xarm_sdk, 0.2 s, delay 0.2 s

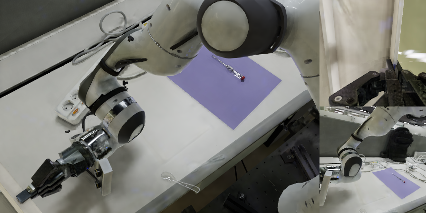R 403 518 177, -16 96 22, 5 -21 98, 6. Camera 98 370 872, 39 -29 -87, -59 -80 0
arm.set_servo_cartesian([402.7, 518.0, 177.3, 77.5, -0.7, -170.4])
arm.set_gripper_position(60)

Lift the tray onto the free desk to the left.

arm.set_servo_cartesian([421.1, 523.4, 177.5, 74.3, 0.2, -172.0])
arm.set_gripper_position(2)
